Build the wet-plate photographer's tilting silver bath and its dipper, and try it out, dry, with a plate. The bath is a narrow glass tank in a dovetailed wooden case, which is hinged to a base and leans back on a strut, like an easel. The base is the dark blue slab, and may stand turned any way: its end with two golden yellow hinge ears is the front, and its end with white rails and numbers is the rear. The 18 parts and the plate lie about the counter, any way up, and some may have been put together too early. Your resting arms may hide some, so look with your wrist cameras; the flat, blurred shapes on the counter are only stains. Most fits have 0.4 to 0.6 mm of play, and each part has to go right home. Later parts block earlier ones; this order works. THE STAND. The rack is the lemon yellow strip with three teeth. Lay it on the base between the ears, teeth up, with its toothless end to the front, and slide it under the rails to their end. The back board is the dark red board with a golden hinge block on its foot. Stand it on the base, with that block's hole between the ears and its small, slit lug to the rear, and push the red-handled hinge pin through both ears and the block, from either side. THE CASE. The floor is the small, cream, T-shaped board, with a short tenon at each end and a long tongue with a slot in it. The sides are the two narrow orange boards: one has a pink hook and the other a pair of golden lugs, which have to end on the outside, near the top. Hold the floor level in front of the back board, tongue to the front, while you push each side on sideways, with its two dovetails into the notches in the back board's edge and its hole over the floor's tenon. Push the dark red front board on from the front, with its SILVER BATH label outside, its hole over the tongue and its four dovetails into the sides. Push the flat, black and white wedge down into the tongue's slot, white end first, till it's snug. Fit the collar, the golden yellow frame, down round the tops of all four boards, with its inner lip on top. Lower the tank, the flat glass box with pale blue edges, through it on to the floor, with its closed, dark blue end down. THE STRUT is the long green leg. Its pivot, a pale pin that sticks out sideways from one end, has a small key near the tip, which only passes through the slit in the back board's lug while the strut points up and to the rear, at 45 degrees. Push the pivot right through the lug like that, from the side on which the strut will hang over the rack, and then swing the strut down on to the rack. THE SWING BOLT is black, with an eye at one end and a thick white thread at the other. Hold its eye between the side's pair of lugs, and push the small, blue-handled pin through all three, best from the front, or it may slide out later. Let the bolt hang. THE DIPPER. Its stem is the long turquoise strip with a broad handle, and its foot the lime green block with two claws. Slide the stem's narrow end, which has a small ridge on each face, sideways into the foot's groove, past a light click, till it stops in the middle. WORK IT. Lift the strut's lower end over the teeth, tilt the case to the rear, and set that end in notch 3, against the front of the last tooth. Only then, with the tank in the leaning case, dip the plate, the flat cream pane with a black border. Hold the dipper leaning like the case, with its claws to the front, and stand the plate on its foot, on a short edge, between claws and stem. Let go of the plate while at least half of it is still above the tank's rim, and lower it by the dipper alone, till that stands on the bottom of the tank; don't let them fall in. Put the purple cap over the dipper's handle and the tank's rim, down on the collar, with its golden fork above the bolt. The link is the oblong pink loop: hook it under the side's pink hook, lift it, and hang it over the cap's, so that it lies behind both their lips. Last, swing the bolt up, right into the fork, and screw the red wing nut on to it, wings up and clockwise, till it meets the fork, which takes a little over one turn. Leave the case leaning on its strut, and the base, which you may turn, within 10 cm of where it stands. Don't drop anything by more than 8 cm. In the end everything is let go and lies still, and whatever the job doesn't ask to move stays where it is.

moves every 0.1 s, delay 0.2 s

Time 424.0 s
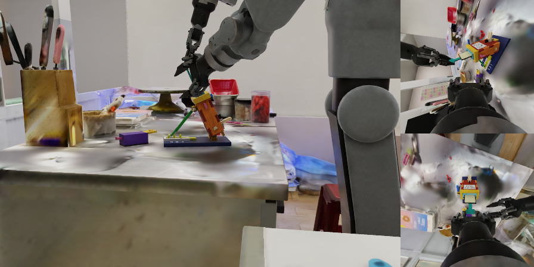C510 R485504536472596498509500400033e548403611 L479515516447542574522591464065e546434388

R503506502e498507503
R503506501e498508503
R502504500
R502503500
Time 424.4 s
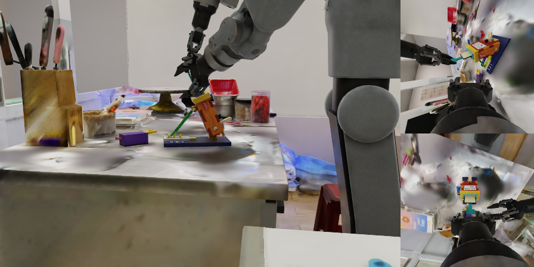C510 R486506536473596498509500400033e547405612 L479515516447542574522591464065e546434388

R501503501
R502505501
R502505502
R503505501
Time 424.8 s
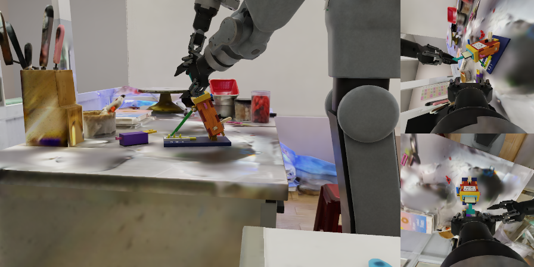C510 R486507536472596498509500400033e547406612 L479515516447542574522591464065e546434388

R502504501
R502505501
R502506501
R503506502
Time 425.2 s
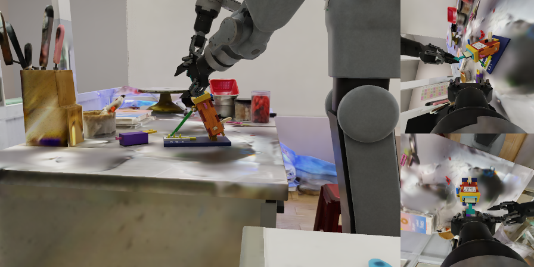C510 R487508536472596498509500400033e547407613 L479515516447542574522591464065e546434388

R502504502
R502504501
R502505501
R503506501
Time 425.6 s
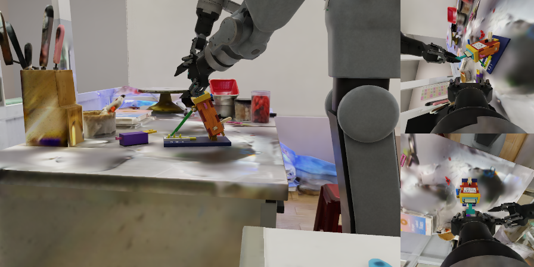C510 R487510536472596498509500400033e547407613 L479515516447542574522591464065e546434388

R503506501
R502505501
R502505501
R502505502
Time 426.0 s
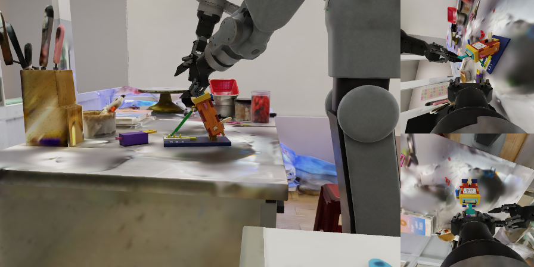C510 R488512536472596498509500400033e546408613 L479515516447542574522591464065e546434388

R503505502e499508503
R503506501e499508503
R502504500
R502503500
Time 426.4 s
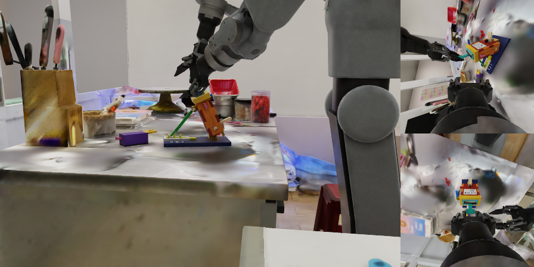C510 R489514537473596498509500400033e546410614 L479515516447542574522591464065e546434388

R502504501
R503506501
R503506501
R502504501
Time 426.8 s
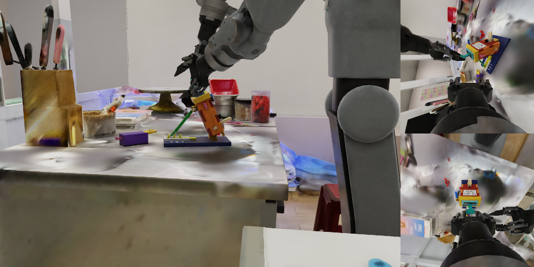C510 R489515537472596498509500400033e546411614 L479515516447542574522591464065e546434388

R502504501
R502505501
R503506501
R503506502
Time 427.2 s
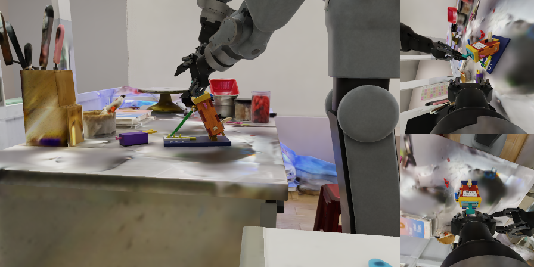C510 R490516537472596498509500400033e546412614 L479515516447542574522591464065e546434388

R502505501
R502505501
R502505501
R503506501
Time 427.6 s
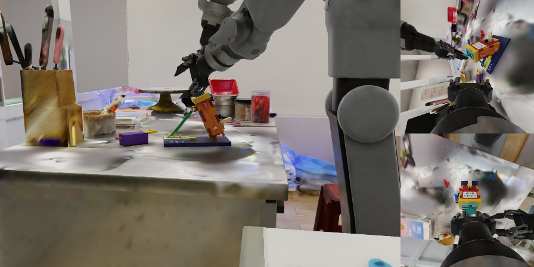C510 R491518537472596498509500400033e546413614 L479515516447542574522591464065e546434388

R503505501
R502504501
R502504501
R501503501
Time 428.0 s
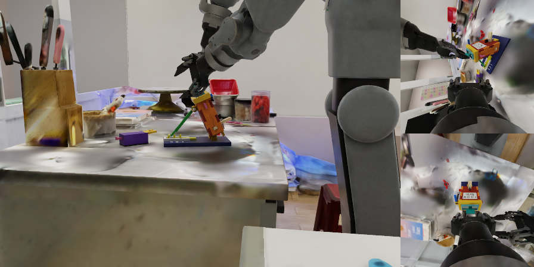C510 R492520537472596498509500400033e545413614 L479515516447542574522591464065e546434388

R501502501
R501501501
R501501501
R501501501
R501501501
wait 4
R500500500
hold
hold
hold
R500500500500500500514 L498503501494503504528
R500500500500500500513 L495505502488507509528
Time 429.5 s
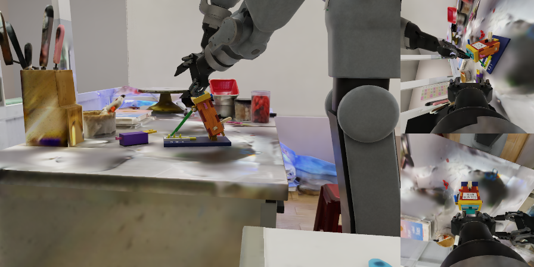C510 R492520537472596498509500400033e545413614 L479515516447542574522591464065e545433388

R500500500500500500511 L492505503487508510520
R499498498 L490507501487508509505
R500492499 L489508501487508509500
R502485499 L489508502488509509500
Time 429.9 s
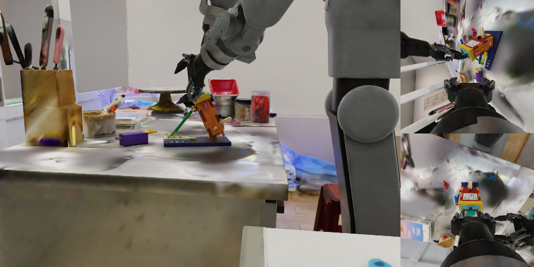C510 R492520537473596498509500400045e546412615 L476518517449549571503583445092e541431392

R503475500 L489510502488509509500
R505469500 L486510501487509509500
R503470501497502502500 L486511503487510509500
R502474502494505503500 L484510503487510509500
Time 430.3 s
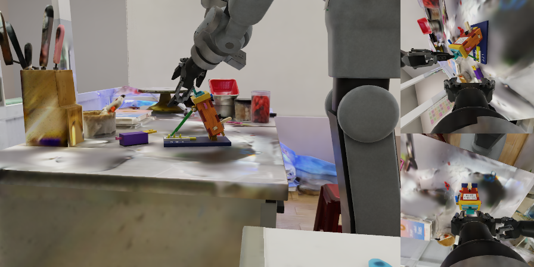C510 R494513537473596498509500400045e548410616 L472522518452554569487573433092e536428397

R500484505490509503500 L485513502487510508500
R499491505487511504500 L484512502488510508500
R498497508485512503500 L483514502488510508500
R499500508485512502500 L482514503488510509500
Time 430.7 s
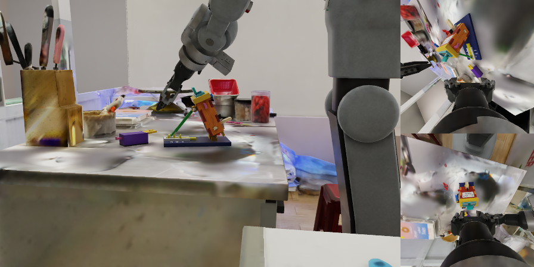C510 R494505539468594489497487401045e555409624 L467526520455561566467557425092e530424404

R496503511485512502500 L483514503488511508500
R496504511485511502500 L484515503488511508500
R495507513485512501500 L482514503488511508500
R495509513484511500500 L484516504488512507500
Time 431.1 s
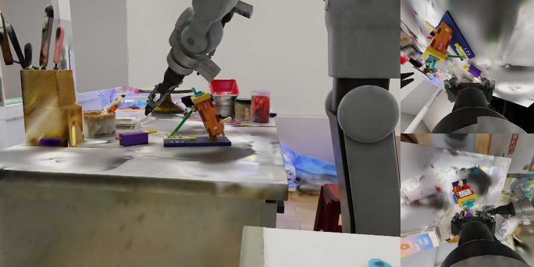C510 R492506542462589474482466408045e565416636 L460532522457566562449539423092e523421413

R495511514484511499500 L483516504489512508500
R494511516485511499500 L483516504489512508500
R493512516484511498500 L486519505489512507500
R492513517484511497500 L485518506489512507500
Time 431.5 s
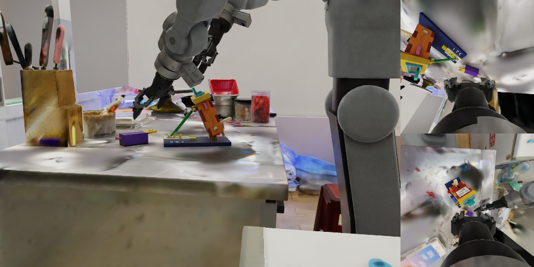C510 R490509546457581461469446422045e576425644 L454538524461571558432520430092e518420424

R491514518484511497500 L487519505489513506500
R491514517484510497500 L487518505489513506500
R492514518484510496500 L491511502493507504500
R492514517484509496500 L497504500
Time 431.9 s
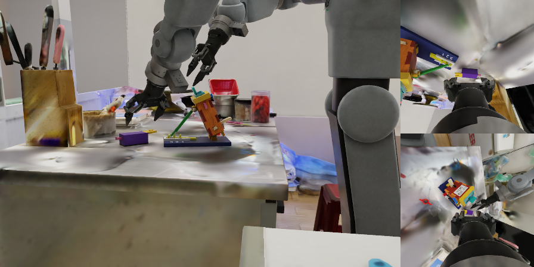C510 R487513552453572448457430442045e584432649 L450546527464576554418502443092e514420434

R494509512491506498500 L500502498
R495509512492506497500e503498501
R494506508488505497500e502497501
R494508512491505497500
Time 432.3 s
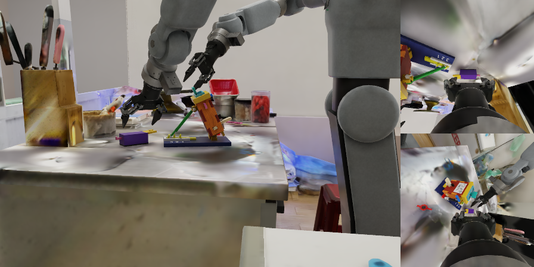C510 R486517555451563440450423461045e589436651 L449546527464577553417500444092e513420437

R494506511492505497500
R496506508491504497500
R496506509492504498500e498497499
R497505508493504498500e497493499
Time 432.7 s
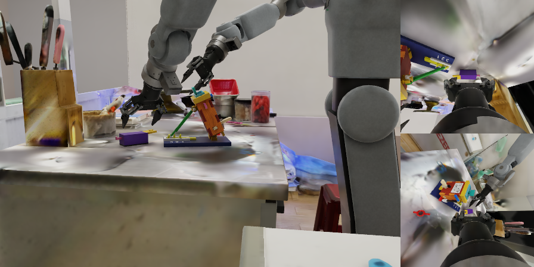C510 R484519558450556434444421475045e589436651 L449547527464577553417500444092e513420437

R498503506497502499500
R496502505495502498500
R496500504491503497500
R496504507489504496500
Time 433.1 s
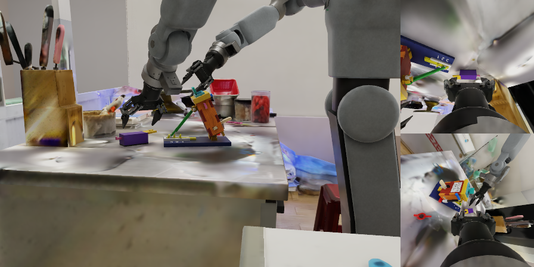C510 R483520559449551431441421484045e589436651 L449547527464577553417500444092e513420437

R497503505494503498500e494495498
R497503505e494492498
hold
hold
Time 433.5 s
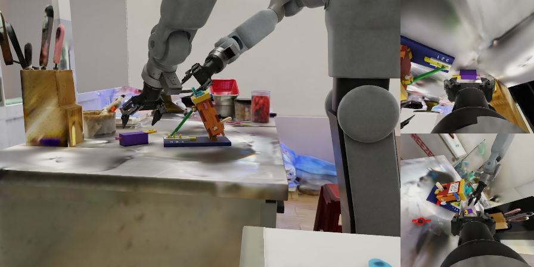C510 R483521561449546428438422494045e588436650 L449547527464577553417500444092e513420437

hold
hold
hold
L498508504
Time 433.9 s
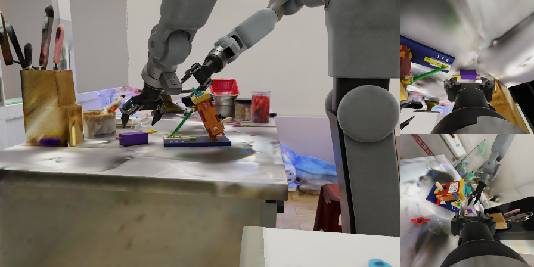C510 R483521561448546428438422494045e587435650 L449547527464577553417500444092e513421438

L497516508
L498512507
L495508506
L494507507
L496509507
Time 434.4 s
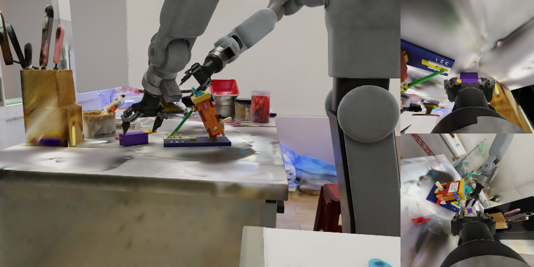C510 R482521561448546428438422494045e587435650 L448552529464578552417500444092e511425441

L497503505
L496502504
L496502505
L497504505
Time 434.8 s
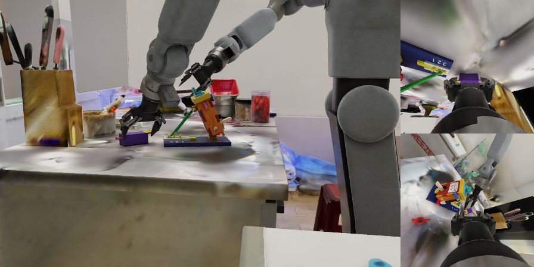C510 R482521561448546428438422494045e587435650 L447556531465578552417500444092e511428443

L497503505
L497503505
L497502505
L497501504e499498509
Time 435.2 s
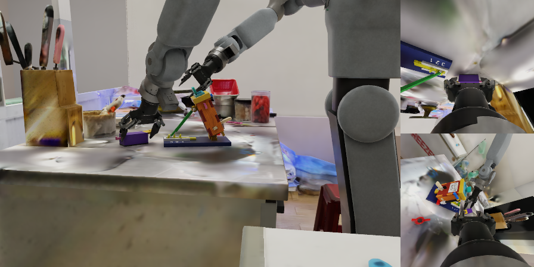C510 R482521561448546428438422494045e587435650 L446558532465578552417500444092e510429445

L498499503502500500460e499497508
L498498501501500500460
L497498499500499500460
L498498500500500500460
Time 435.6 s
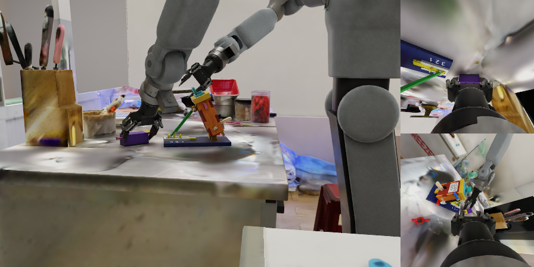C510 R482521561448546428438422494045e587435650 L446558533465577553417501444079e510429447

L499498500500500500460
L499499500500500500460
hold
hold
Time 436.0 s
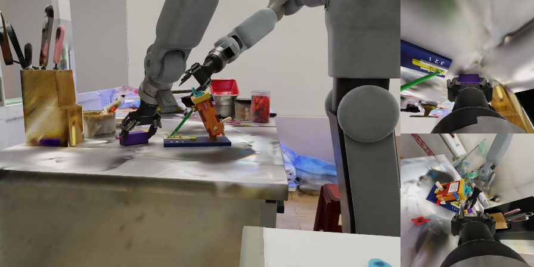C510 R482521561448546428438422494045e587435650 L446558533465577553417501444079e510428447

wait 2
L500492500
L500484500
L500471501501499500490
L502464500
L508460503499493495490
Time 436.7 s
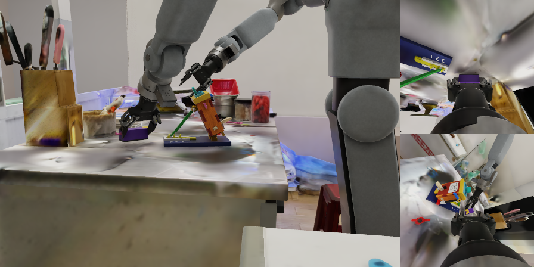C510 R482521561448546428438422494045e587435650 L445552532465577553417501444079e511423446

L514461504497486491490
L521460508497486491490
L525461507497486491490
L528461507498485491490
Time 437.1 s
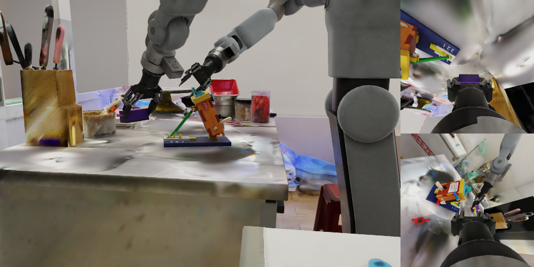C510 R482521561448546428438422494045e587435650 L449536532464583543429506430079e514411443

L529461508498485492490
L531463508497486492490
L532464508496485493490
L532467508496485494490
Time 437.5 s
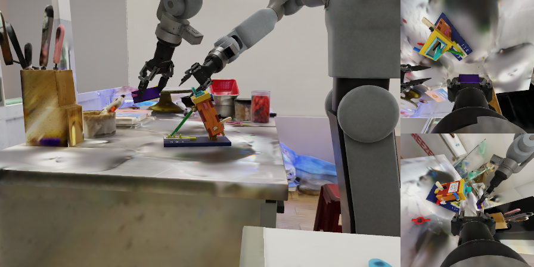C510 R482521561448546428438422494045e587435650 L462519533467590529453511413079e519399444

L532470508497485494490
L531475506497484495490
L530478507496483496490
L530485507496484496490
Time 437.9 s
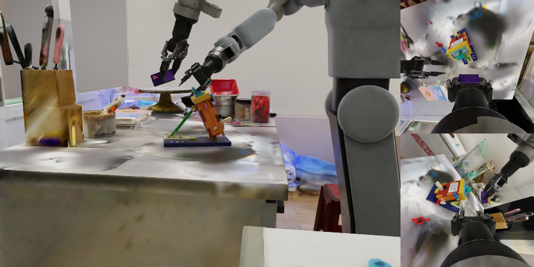C510 R482521561448546428438422494045e587435650 L473509535469594518474509404079e522391449

L528489506496484497490e498501515
L516494503497491498490e495507505
L515500505498491498490
L515502502497487498490
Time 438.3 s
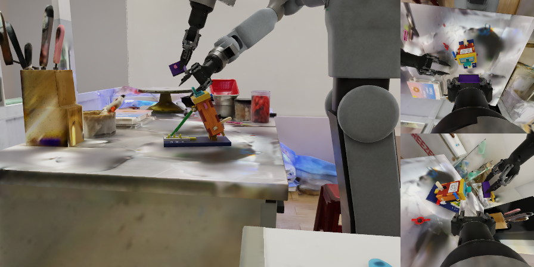C510 R482521561448546428438422494045e587435650 L484504537471596506494504400079e523388456

L513502505498492499490
L506505503499496500490e492514501
L506508501500496500490e490518498
L509509502500496499490
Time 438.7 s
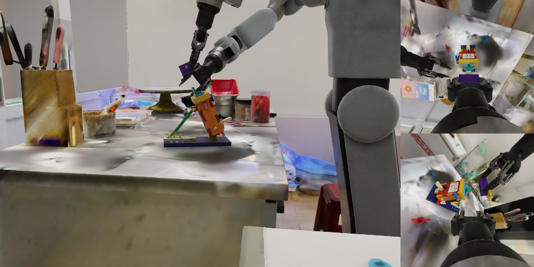C510 R482521561448546428438422494045e587435650 L488506537472596499507501400079e522390460

L506507501
L504506502
L503506501e494511496
L503506500e493513495
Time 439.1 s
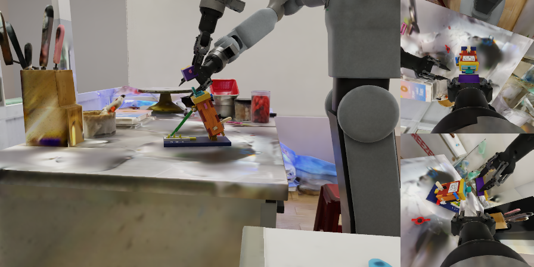C510 R482521561448546428438422494045e587435650 L491509537473596498511501401079e519395460

L505507500
L503505501
L502503501
hold
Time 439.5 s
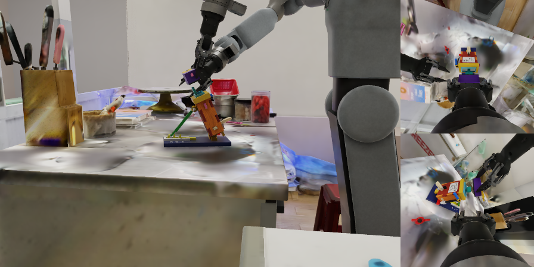C510 R482521561448546428438422494045e587435650 L492511537473596497511500401079e517398460

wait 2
L502503500501501500490
L503506500
L504508499
L503508499
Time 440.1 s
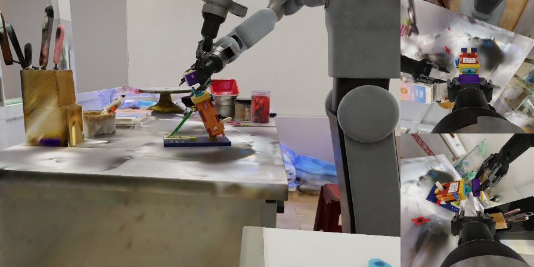C510 R482521561448546428438422494045e587435650 L493513538473596499510501400079e517399460

L503507499e495511498
L503507499e495513497
L504505500
L503504501
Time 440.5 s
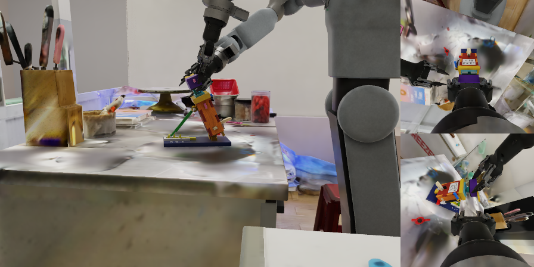C510 R482521561448546428438422494045e587435650 L494516537473596499510501400079e516401460

L502504501
L502505500
L501503500
Le498506498
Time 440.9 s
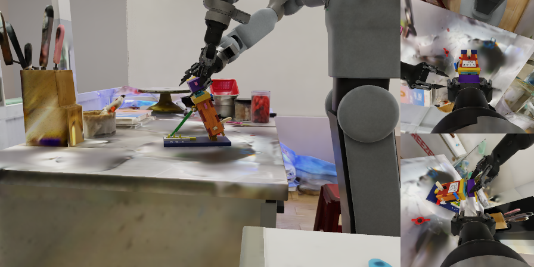C510 R482521561448546428438422494045e587435650 L495517538473596499510502400079e515403459

Le498505497
hold
hold
hold
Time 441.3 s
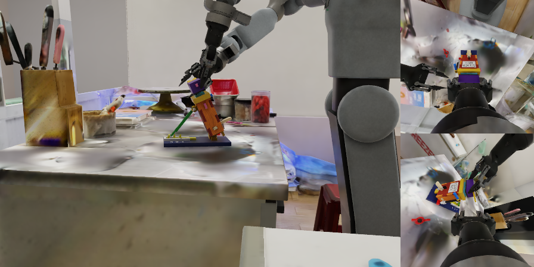C510 R482521561448546428438422494045e587435650 L495518538473596499509501400079e514405459

L500501499500500501490
L501504499
L502504500
L501504500
L501503500
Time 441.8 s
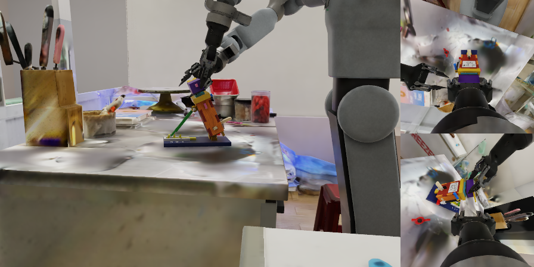C510 R482521561448546428438422494045e587435650 L495519538472596499510502400079e514405459

L501503500e497507498
L501503500e497508497
L502503500
L502503500
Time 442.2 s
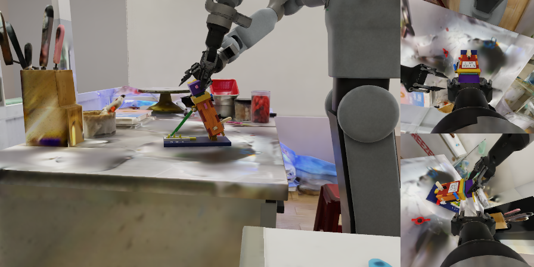C510 R482521561448546428438422494045e587435650 L495520538472596499510501400079e514406459

L502503500
L502503500
L502502500
hold
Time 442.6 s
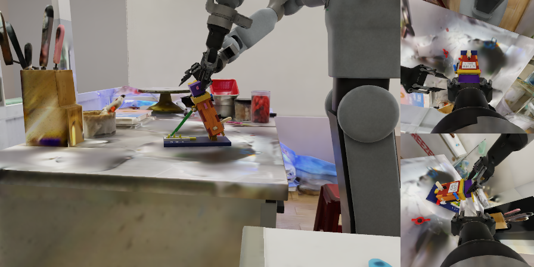C510 R482521561448546428438422494045e587435650 L496520538472596499510501400079e514407459

hold
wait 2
R506503510507499499489 L500500500500500500514
R512505519515498498489 L500500500500500500513
R516502528516498499492 L500499500500500500511
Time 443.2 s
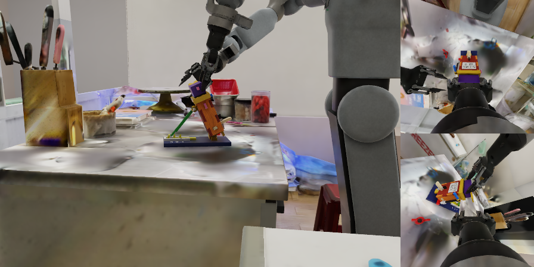C510 R484522562449550430438423490042e589434651 L496520538472596499510501400079e513407459

R519501529515498499500
R515503524511499498500
R514501522509499499500 L500495500
R517503528511498498500 L501491500
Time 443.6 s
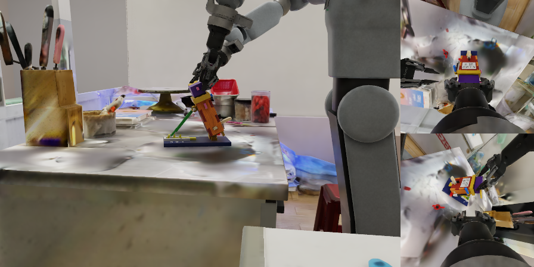C510 R490524573453565440436428472035e596430652 L496520538472596499510501400090e514407459

R519503531511499498500 L502490500
R518502530510499499500 L503486500
R519504530510498498500 L505481500
R519504530509498498500 L504479501
